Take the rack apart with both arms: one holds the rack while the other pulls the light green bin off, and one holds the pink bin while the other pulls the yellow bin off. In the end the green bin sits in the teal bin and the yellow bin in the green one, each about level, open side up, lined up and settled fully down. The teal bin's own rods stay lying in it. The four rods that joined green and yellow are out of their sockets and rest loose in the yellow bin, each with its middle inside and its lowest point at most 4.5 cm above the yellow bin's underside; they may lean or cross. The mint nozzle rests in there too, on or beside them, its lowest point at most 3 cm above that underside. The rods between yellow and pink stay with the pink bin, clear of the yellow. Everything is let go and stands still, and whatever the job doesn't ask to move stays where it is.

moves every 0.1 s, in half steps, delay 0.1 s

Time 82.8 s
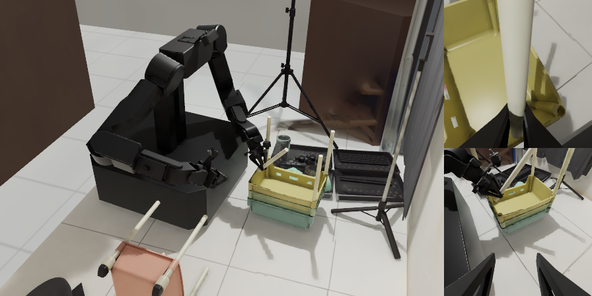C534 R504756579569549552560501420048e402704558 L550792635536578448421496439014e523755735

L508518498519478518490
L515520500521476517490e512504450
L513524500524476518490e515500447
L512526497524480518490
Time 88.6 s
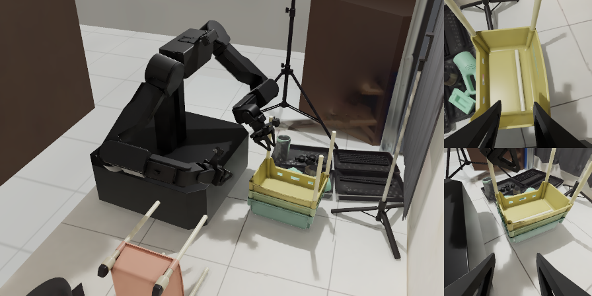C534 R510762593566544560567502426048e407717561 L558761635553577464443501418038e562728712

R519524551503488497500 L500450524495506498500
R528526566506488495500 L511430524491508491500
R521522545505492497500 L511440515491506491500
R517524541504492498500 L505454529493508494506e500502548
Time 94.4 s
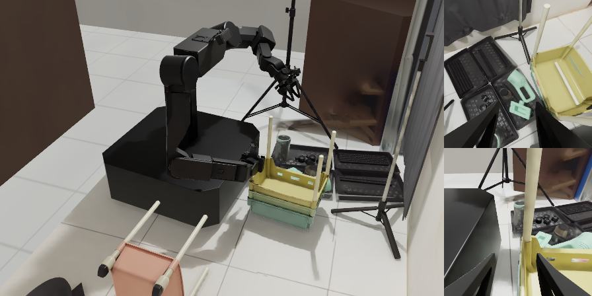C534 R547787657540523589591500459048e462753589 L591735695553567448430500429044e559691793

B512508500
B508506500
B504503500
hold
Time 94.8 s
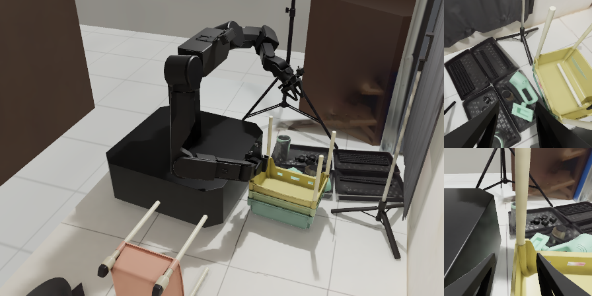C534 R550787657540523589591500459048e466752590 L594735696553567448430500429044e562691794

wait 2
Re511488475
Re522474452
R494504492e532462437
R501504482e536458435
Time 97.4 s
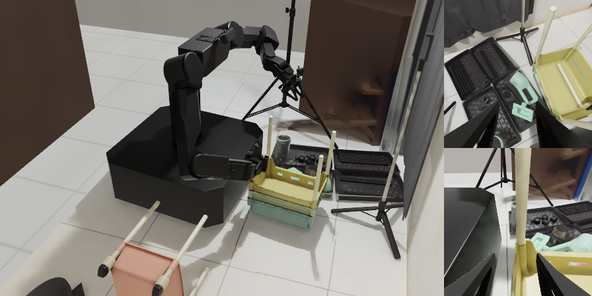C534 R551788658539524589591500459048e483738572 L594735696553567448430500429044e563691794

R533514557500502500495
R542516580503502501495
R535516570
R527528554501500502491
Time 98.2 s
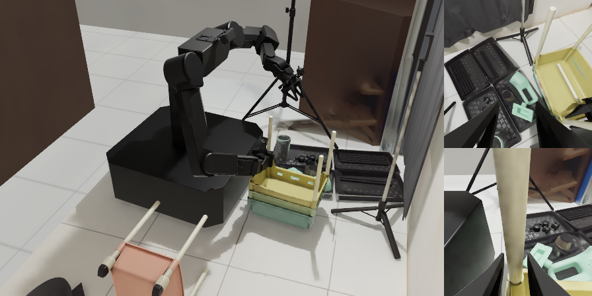C534 R560793673541521589591500458022e492744584 L594735696553567448430500429044e563691794

R500530504
R501512511
R501510511
R501510511500498500481
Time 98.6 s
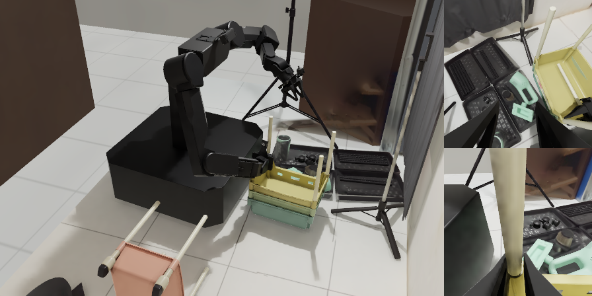C534 R560796673541522588590501457018e492745585 L594735696553567448430500429044e563691794

R502510510500500500481
R501510506498500501487
R501510506498500501487
R503508505498500501487
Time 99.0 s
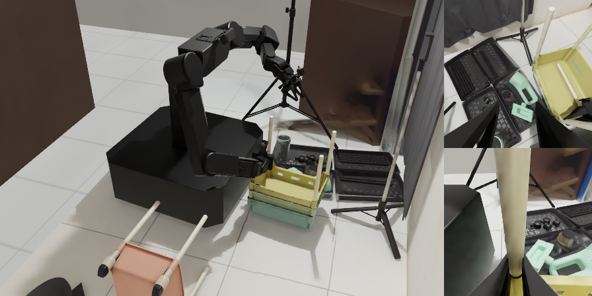C534 R560796673541522589591500458013e493745585 L594735696553567448430500429044e563691794

R501510506
R501508506
R500508504504500498490
R499508503509500496490
R496512502512502497490
R496512502512502497490
R498510501510502498490
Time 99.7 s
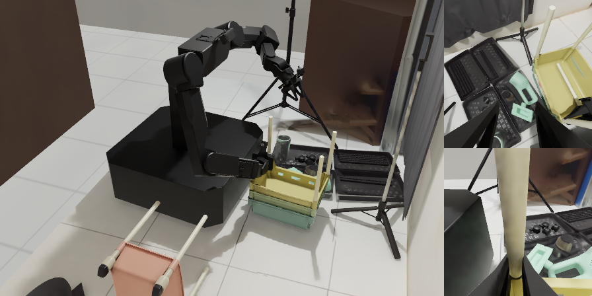C534 R560795672542515590591499458013e493745586 L594735696553567448430500429044e563691794

R498512501508500498490
R496512502
R497512504
R500490504495500503490
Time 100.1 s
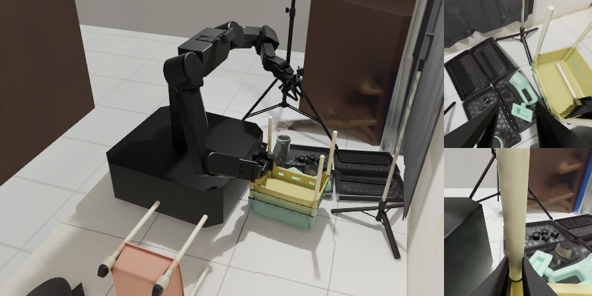C534 R560794672542508590591500458013e493745586 L594735696553567448430500429044e563691794

R502470508493500503490
R501440506496500502490
R499418503500500500490
R499434503
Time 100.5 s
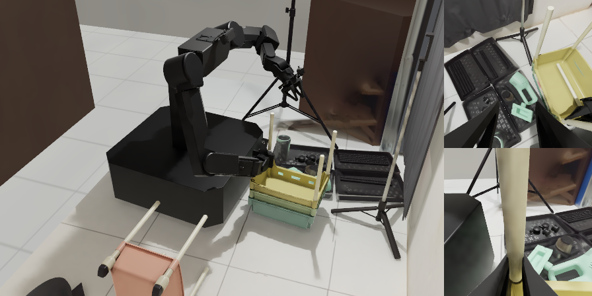C534 R560789674542518589591501457013e492745584 L594735696553567448430500429044e563691794

R498464501505500496490
R498494496
R499496494
R499496494
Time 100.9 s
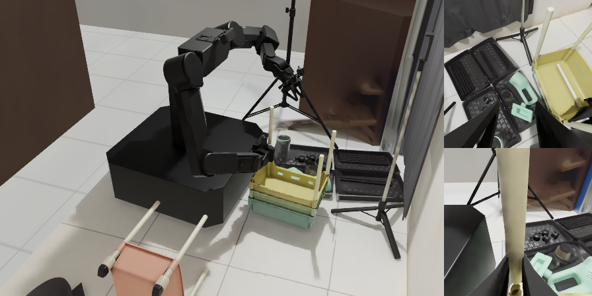C534 R560785675541516590591500458013e491744583 L594735696553567448430500429044e563691794

R499496494
R501496493
R499498494
hold
hold
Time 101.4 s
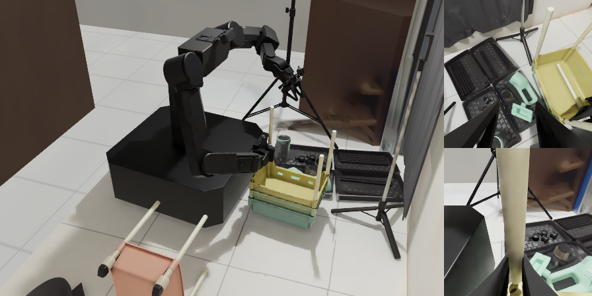C534 R560784674542516589591500458013e490744582 L594735696553567448430500429044e563691794

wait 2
R503504488495512504490
R507506477492524511490
R498504472493530512490
R494504474492530512490
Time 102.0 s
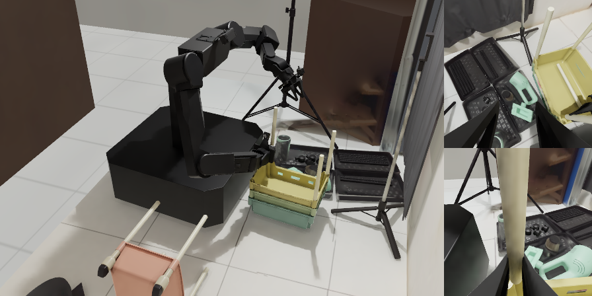C534 R563785670552522583585501447013e486744581 L594735696553567448430500429044e563691794

R495500476492530512490
R502496475491532513490
R501494478492532512490
R498494481494532511490
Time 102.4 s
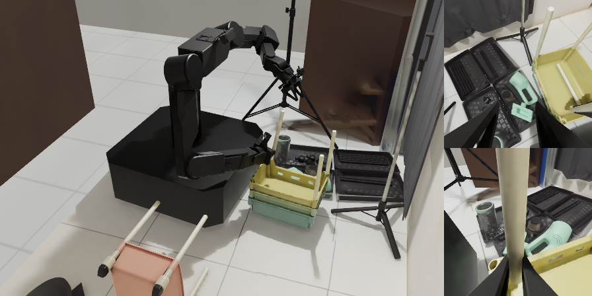C534 R564786662567535565568504427013e476747582 L594735696553567448430500429044e563691794

R496500482492532512490
R497500484491532513490
R498498490492530515490
R502494499496528515490
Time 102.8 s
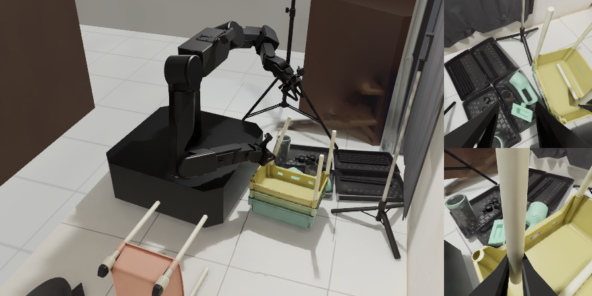C534 R564789653576551539544503410013e469750586 L594735696553567448430500429044e563691794

R503494507498528514490
R503498505497528517490
R498502505499526521490
R501502506499526521490
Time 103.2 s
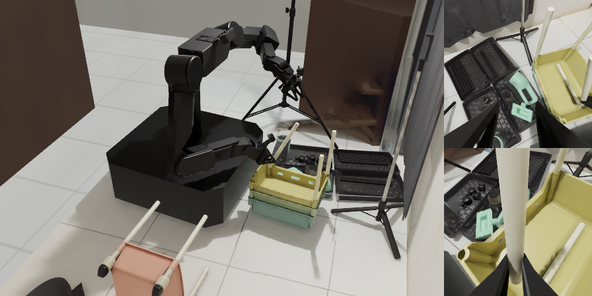C534 R563790650574563522526504403013e467753592 L594735696553567448430500429044e563691794

R503504507499526521490
R501506513501524522490
R501510511503524525490
R500514509502524528490
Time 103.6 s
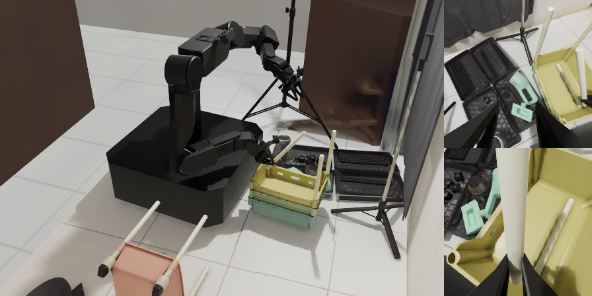C534 R562792647562578506503505400013e470757601 L594735696553567448430500429044e563691794

R504514509501524526490
R508518507499524527490
R509520505500524529490
R517518503502522528490
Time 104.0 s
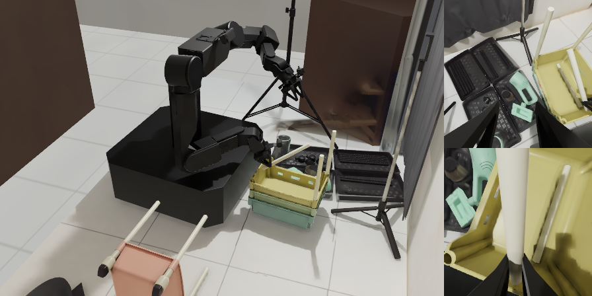C534 R559796647543590497484505401013e475759608 L594735696553567448430500429044e563691794

R519522502502520528490
R518528505503520530490
R519534507504518533490
R519536509506518532490
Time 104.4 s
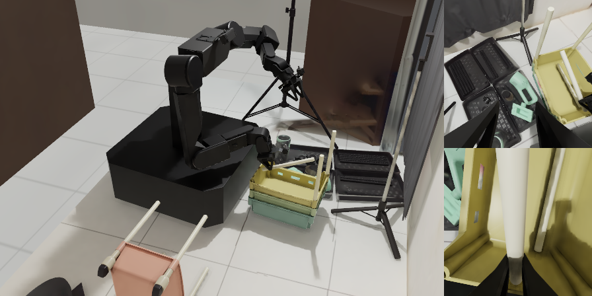C534 R559800647524597496472503404013e483759612 L594735696553567448430500429044e563691794

R520540506509516533490
R516546510512514536490e572482508
R517558508511514533490e574478503
R521558501504508527490
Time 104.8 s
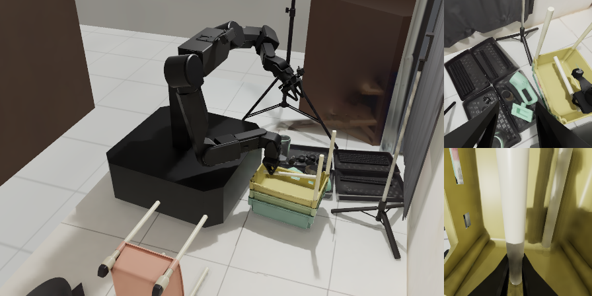C534 R562807647500600504459504409013e493757615 L594735696553567448430500429044e563691794

R507552510505504524490
R501544517503502516490
R502538508502500510490e532488503
R504530509503500507490e535486495
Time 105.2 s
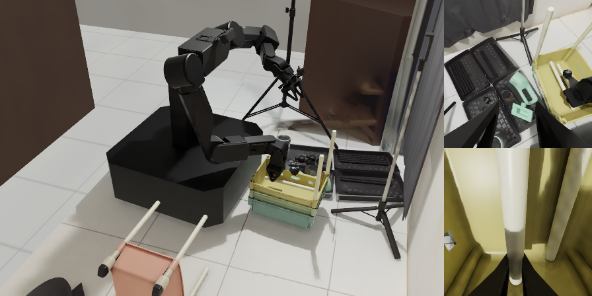C534 R562817648487599509456502410013e501755616 L594735696553567448430500429044e563691794

R509524496493496503490
R502524499498498505490
R495524504499498507490
R500518509e524490500
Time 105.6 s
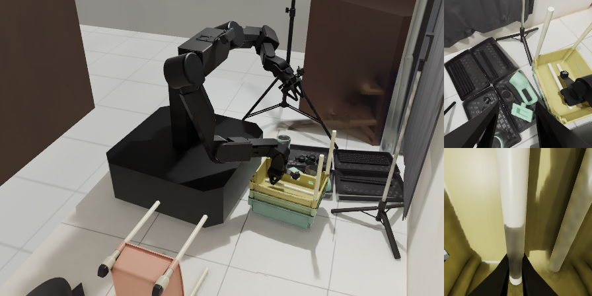C534 R563821647485598508456501410013e504753615 L594735696553567448430500429044e563691794

R504516514502498504490e529488500
R510514502496496502490
R503514501
R499510507499498503515
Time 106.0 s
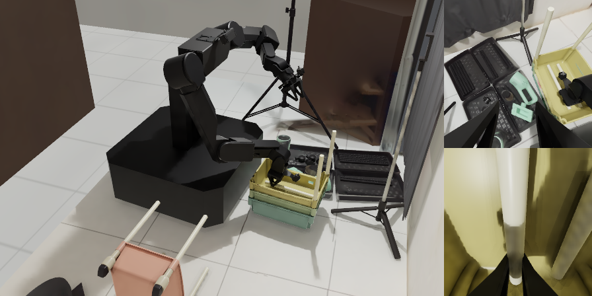C534 R563824647483598509456501410013e507751614 L594735696553567448430500429044e563691794

R504502514501498502515e514494502
R503502512501498502513e514494502
R506502504
R503504501
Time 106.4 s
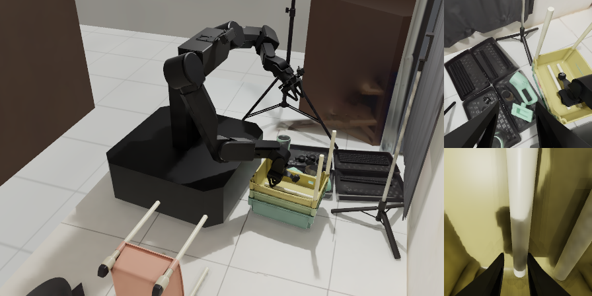C534 R563824648482598511456502410027e508751614 L594735696553567448430500429044e563691794

R501502506
R503500507
R505500506
R504500503
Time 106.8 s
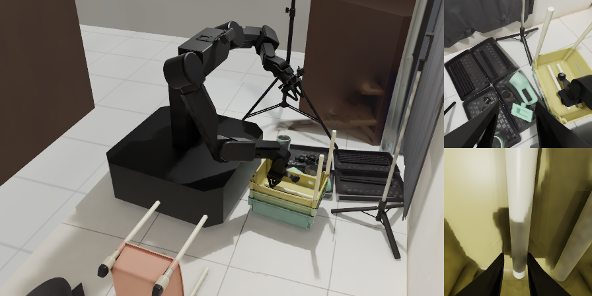C534 R563824648482598510456501410027e508751614 L594735696553567448430500429044e563691794

hold
hold
hold
hold
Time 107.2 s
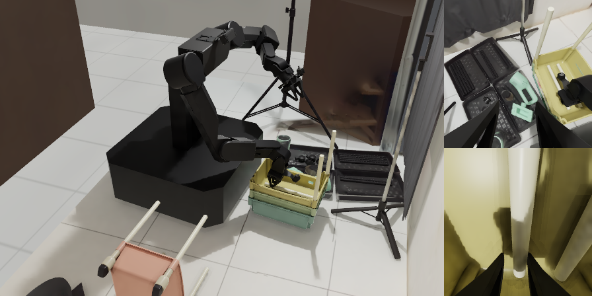C534 R563824648482598510457501410027e509751614 L594735696553567448430500429044e563691794

R499474498
R498444496
R518424492501498488500
R528424474499500483500e512476435
R526426470499500483500e518468430
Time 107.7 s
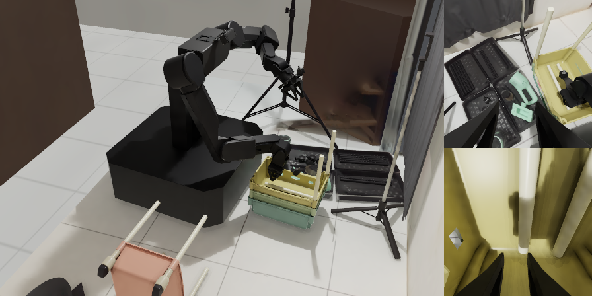C534 R564814649482598511455502410027e509749611 L594735696553567448430500429044e563691794

R518452476498494486500
R531466481501496478491 L509516487495506498500
R540472477503500472491 L516532473490512493500
R529478473503502479495e494490463 L521542488495504498500
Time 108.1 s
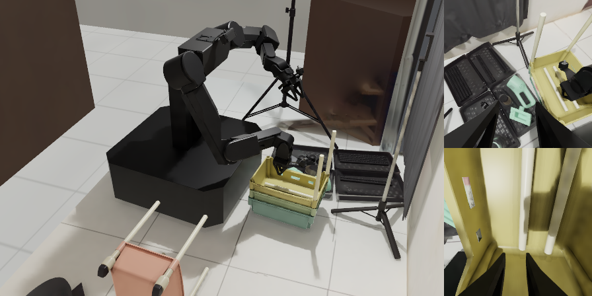C534 R572804646497600508458506409021e512745604 L594735693552563443426500433044e563692794

R526482470504504480494e494488463 L526554481493506499500
R533482467498500477494 L529558467489512494500
R544472471503500472500 L535576466489510496500
R526480479503502483500 L524558485
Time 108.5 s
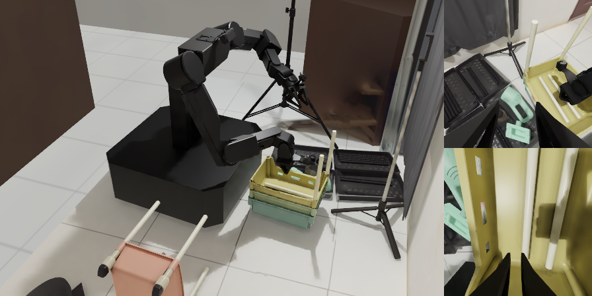C534 R579801643513599509460514409012e511744600 L599741686550554432420497440044e564697792

R519486475502504486500 L526558486497504499500
R532486474501502479500 L525556468489512494500
R539482471504502476500 L536574463489512494500
R519492475504504485500 L527556483496504497500
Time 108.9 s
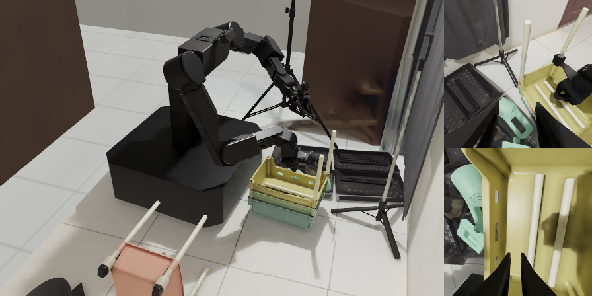C534 R587796640528595510463520409012e511744599 L603749679545546423415496447044e565704787

R519494475502504486494 L530556484496504497500
R533494480503502479494 L529552467488512492500
R538496478505504478500 L541570461488512493500
R516506482504504489500 L533554480496506495500
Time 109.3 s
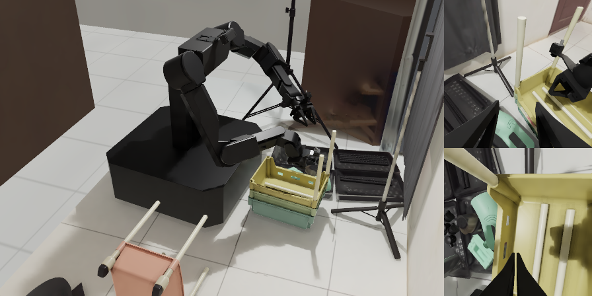C534 R598791638546588511468528409002e510744599 L607759671539534414410495457044e567711781

R517516483503504492496 L537552485497504495500
R535516486503502483500 L533550471490510492500
R544516486504504480500 L541568459489510494500
R524514495504504489500 L528554476497506497500
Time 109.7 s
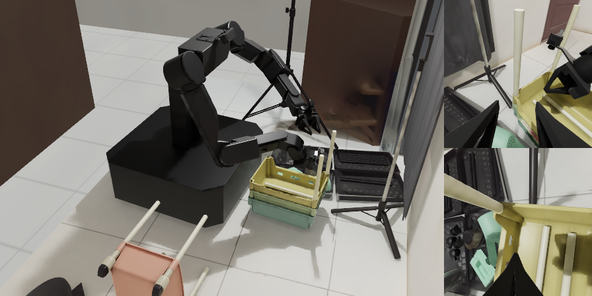C534 R605791635556582511472531409000e509745599 L611765666534526410407496463044e570717774

R529516500506504489500 L535554481497504495500
R550514499504502480500 L534552473491512491500
R551520496505504482500 L540566462490510493500
R531520495505504491500 L529552473496506495500
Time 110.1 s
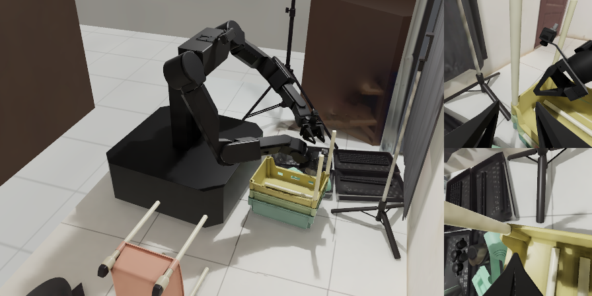C534 R613792636567573512477536410000e511745602 L616773659527516405404498472044e573722763

R529512487503506492500 L526546486
R534508488503504488500 L521536484504500498500
R530510497503502492500 L518532476
R522512496502502495500 L509526472500502500500
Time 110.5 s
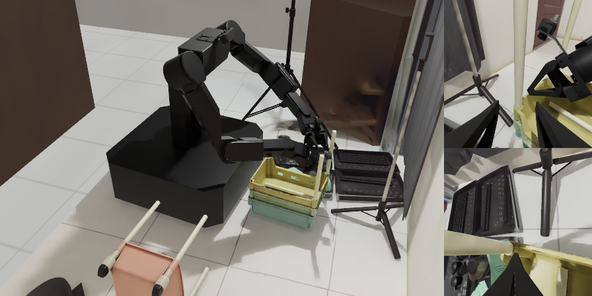C534 R620794635573567512480539410000e514744604 L620780654526515405404499474044e576725753

R520508495504504494500 L507522481
R515508493505504496500 L511522490
R513506494e514492498 L509518491
R515506493503502496500e516490497 L508516488501500497500
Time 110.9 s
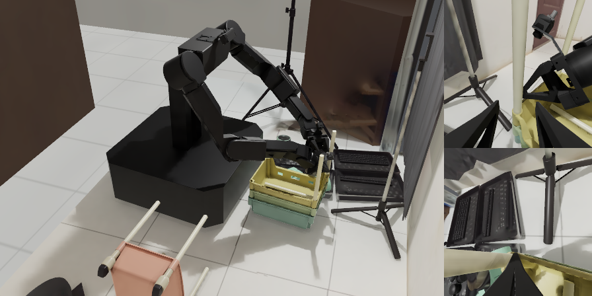C534 R623795635576563513481541411000e517743606 L621783651525514404403499474044e577727748

R517502494499500494500 L504514485
R510510498 L505516487502502499500
R502510504 L503512492
R501506502 L505510497
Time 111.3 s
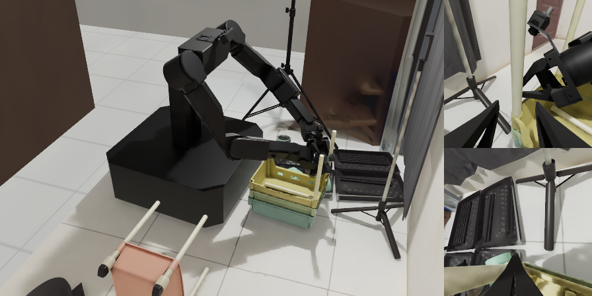C534 R626795634578561512482541411000e519741606 L621784648525513404403499475044e577728745

L502506499
L502506499
L502506499
L502506499
L501504497
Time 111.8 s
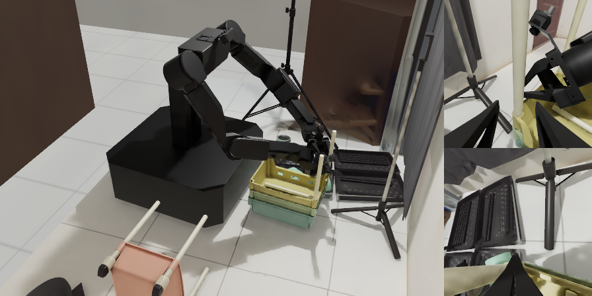C534 R626795634578561512481542411000e519741606 L621785648525514404403500475044e578728744

L500502496
hold
hold
hold
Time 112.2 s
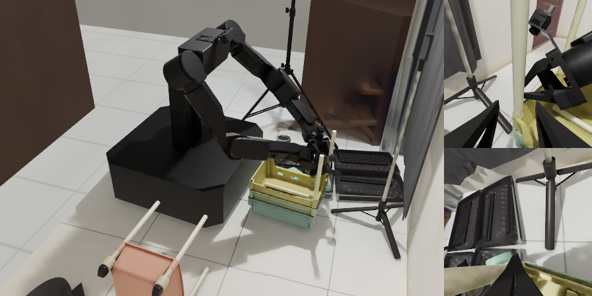C534 R626795634578561513481542411000e520741606 L622785648525514404403500475044e578728743

hold
Re514484482
Re529464467
R499500489490496498500e537450456
R495504471493500499500e535446453
R493510479492500502500e540442464
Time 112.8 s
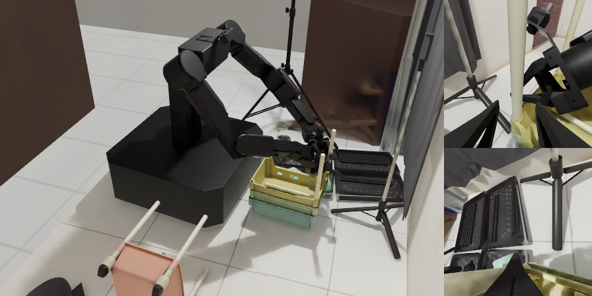C534 R627795637578560515481545413000e525735603 L622785648525514404403500475044e578728743

R498502490493500499500e549434473
R501496493492498497500e555426481
R499502483493502499500e558420486
R493512475496504502500e561414494
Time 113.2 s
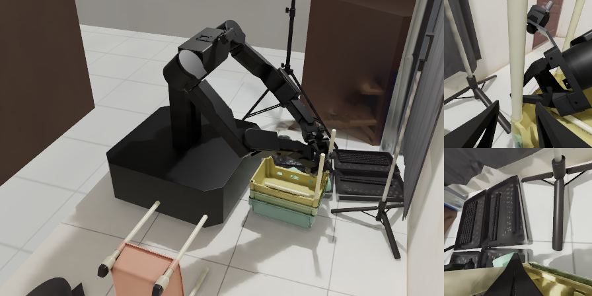C534 R627794638579560515484544412000e531727599 L622785648525514404403500475044e578728743

R492514477e563412502
R496510478496504502500
R498508472494506501500
R495510471496508502500e544438504
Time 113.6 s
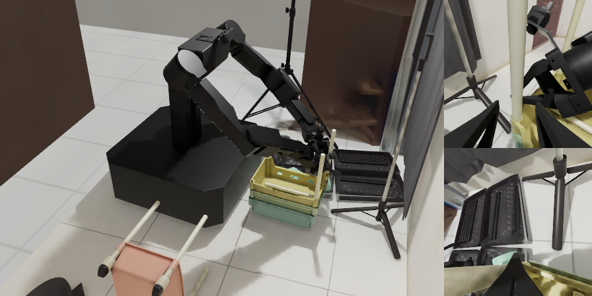C534 R627794638578560516485543411000e534722598 L622785648525514404403500475044e578728743

R494512474499508503500e544440504
R497508470496506502500
R498506468494508501500
R496512469496508502500e526462503
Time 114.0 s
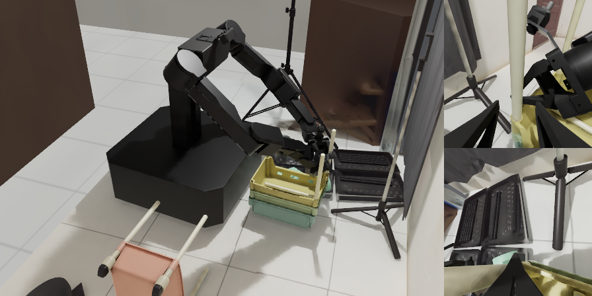C534 R627794639578560516485544411000e536719599 L622785648525514404403500475044e578728743

R493514475499508503500e526464503
R497510470496506502500
R501506469494508501500
R499508470495510503500
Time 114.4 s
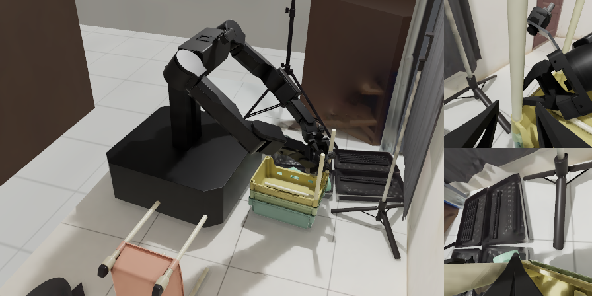C534 R626795638578560516485544411000e538717599 L622785648525514404403500475044e578728743

R496510482499506503500
R497508488
R496508491
R498506492
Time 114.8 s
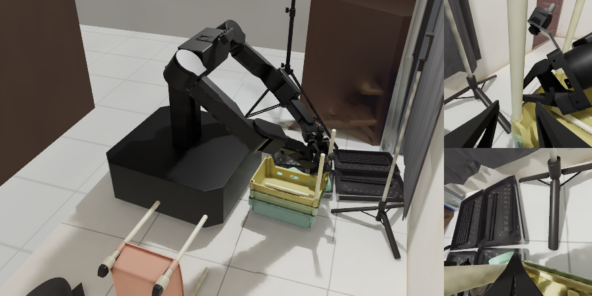C534 R626795637578561514483543411000e539715599 L622785648525514404403500475044e578728743

R501502493
R502502495
R500502496
R500504496
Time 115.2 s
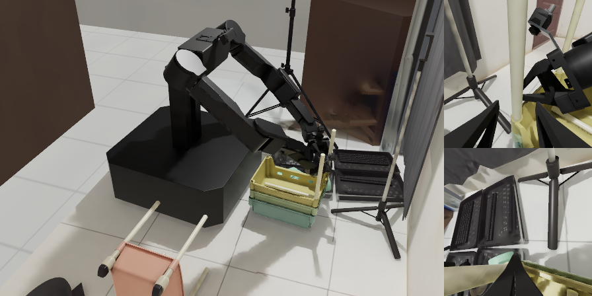C534 R626795636578561513482543411000e539715599 L622785648525514404403500475044e578728743

hold
hold
hold
hold
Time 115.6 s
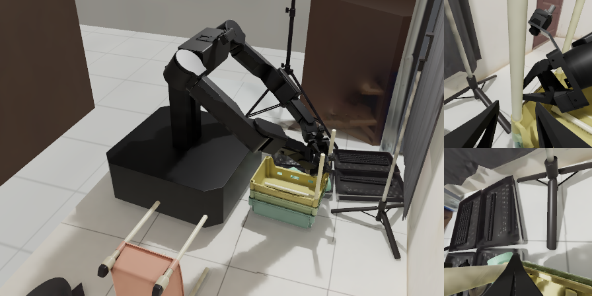C534 R626795636578561513482543411000e539715599 L622785648525514404403500475044e578727743

Le518482492
Le536460479
L497504504e544448471
L502502510e542448467
L499502507e541448459
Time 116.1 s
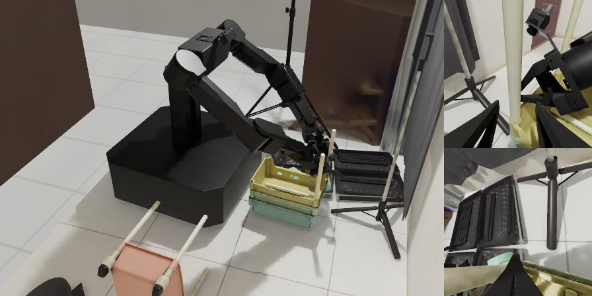C534 R626795636578561513481543411000e539715599 L621786647524514404403501476044e584721739

L504492498e541446446
L513484499495496498500e540442435
L515492504e537446432
L506502504
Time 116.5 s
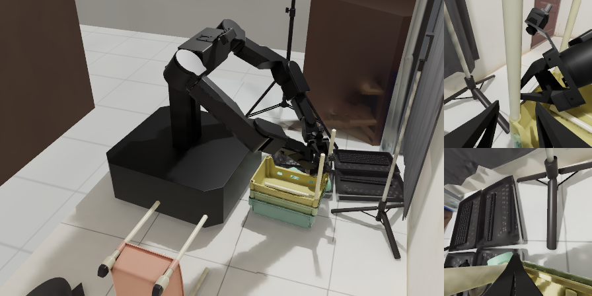C534 R626795636578561513481543411000e539715599 L621785648523514404403500476044e588715734

L502504504
L509498505e517472461
L510498507e517470461
L508498503
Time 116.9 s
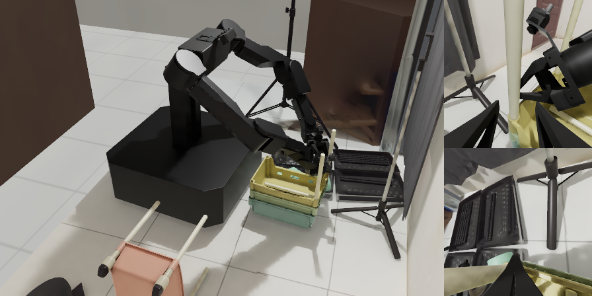C534 R626795636578561513481543411000e540715599 L620786647524514404403499476044e590713730

L511496506
L511500508
L508500507
L506498504
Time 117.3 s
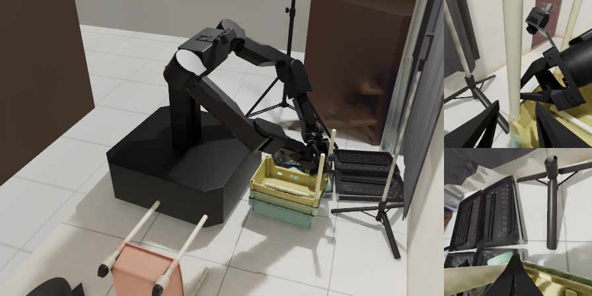C534 R626795636578561513481543411000e540715599 L621786648524514404403500476044e591711728

hold
hold
hold
hold
